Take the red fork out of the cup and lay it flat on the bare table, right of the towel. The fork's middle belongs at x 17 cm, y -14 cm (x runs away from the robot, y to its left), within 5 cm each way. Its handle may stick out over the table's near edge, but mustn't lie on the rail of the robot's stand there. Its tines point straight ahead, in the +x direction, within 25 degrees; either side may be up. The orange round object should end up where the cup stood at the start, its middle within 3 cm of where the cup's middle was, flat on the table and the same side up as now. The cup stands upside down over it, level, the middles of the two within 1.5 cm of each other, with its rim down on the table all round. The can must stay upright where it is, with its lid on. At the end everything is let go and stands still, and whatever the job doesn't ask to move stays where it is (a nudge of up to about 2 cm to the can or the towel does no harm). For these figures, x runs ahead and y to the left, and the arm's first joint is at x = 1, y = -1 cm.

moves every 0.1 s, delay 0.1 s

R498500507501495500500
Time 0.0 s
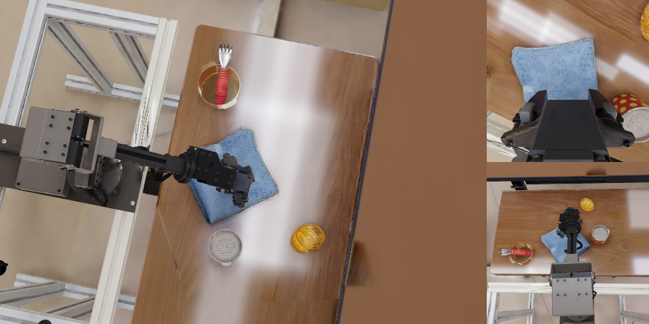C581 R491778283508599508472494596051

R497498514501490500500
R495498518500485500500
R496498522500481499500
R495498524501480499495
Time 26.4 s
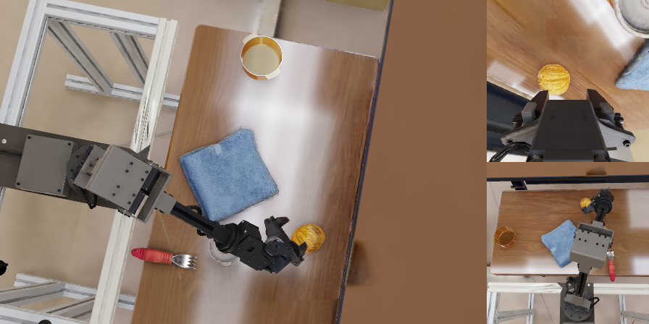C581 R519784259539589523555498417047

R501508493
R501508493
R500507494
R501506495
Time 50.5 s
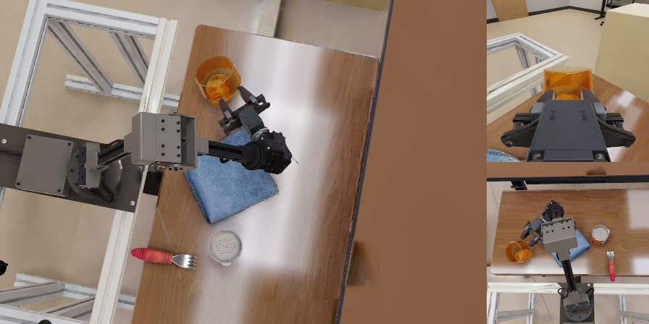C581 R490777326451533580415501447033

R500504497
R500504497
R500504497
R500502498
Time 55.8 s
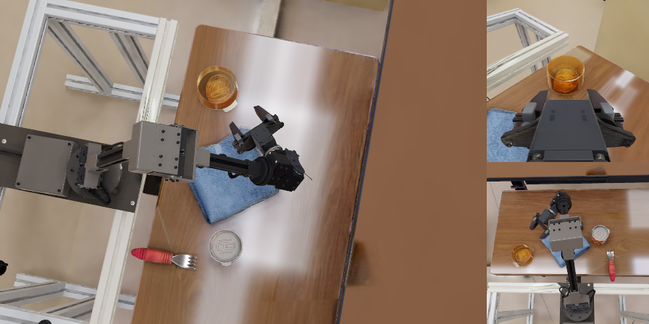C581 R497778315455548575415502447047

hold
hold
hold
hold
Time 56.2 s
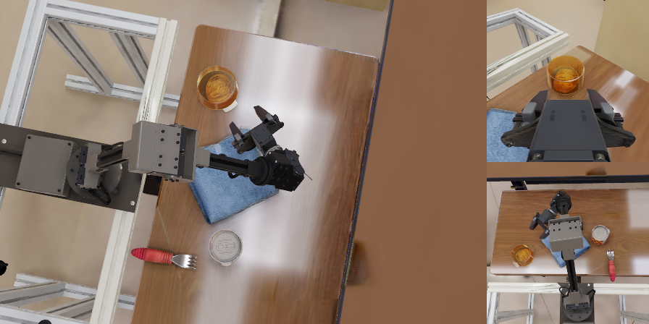C581 R497778315455549575415502447047

hold
hold
hold
hold
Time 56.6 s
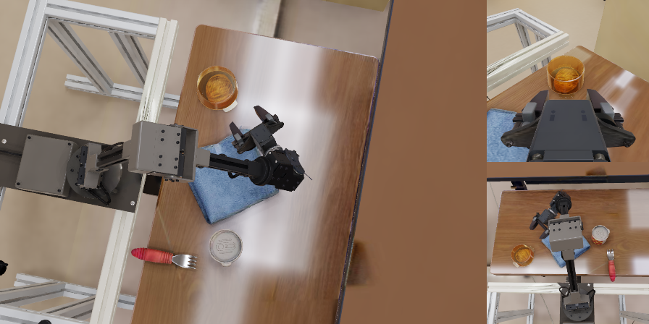C581 R497778315455548575415502447047

done
